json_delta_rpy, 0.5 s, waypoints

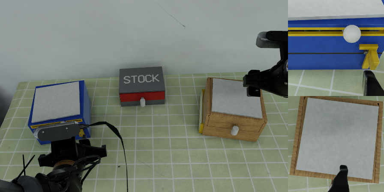R 389 -223 180, 47 -5 -88, -10 -99 0, 70. L 344 219 70, 84 12 -53, 14 -99 0, 22. Camera 24 42 581, 67 2 -74, -1 -100 -4

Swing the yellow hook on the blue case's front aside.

{"right": {"position": {"x": 60.9, "y": 69.0, "z": -38.1}, "rotation": {"roll": -8.5, "pitch": -1.1, "yaw": -6.6}, "grip": 0.69}, "left": {"position": {"x": 23.7, "y": 3.1, "z": -13.8}, "rotation": {"roll": -0.3, "pitch": -0.1, "yaw": 0.1}}}
